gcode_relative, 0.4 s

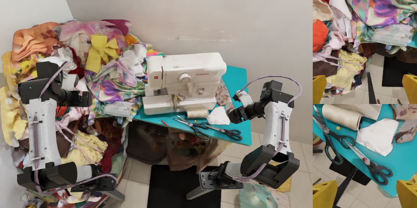R 255 -381 205, 34 17 -92, 41 -91 -2, 71. L 275 351 303, 48 0 -88, 0 -100 0, 94. Camera -140 27 888, 56 -2 -83, -2 -100 2

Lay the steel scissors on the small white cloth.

T1 G91 G1 X-4.6 Y-9.8 Z-46.8 A-0.6 B1.3 C15.3 S57.9
